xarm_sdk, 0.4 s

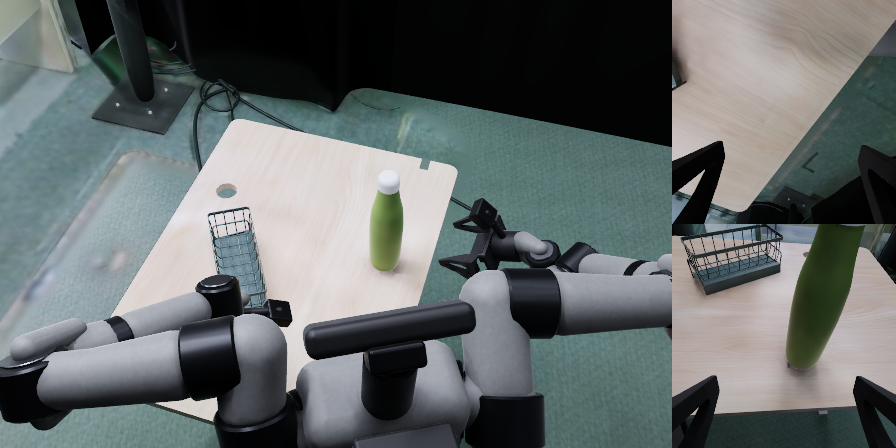R 430 -250 193, 53 74 -42, 83 -55 9, 89. L 295 189 161, -1 1 -100, -100 -2 1, 89. Camera -394 130 1285, 64 -12 -76, -18 -98 0
right.set_servo_cartesian([429.7, -249.6, 192.8, 167.8, -64.8, 67.8])
right.set_gripper_position(839)
left.set_servo_cartesian([294.7, 188.6, 160.6, 179.5, 0.7, -88.9])
left.set_gripper_position(843)

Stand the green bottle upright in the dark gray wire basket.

right.set_servo_cartesian([446.0, -250.2, 192.2, 171.3, -72.9, 61.3])
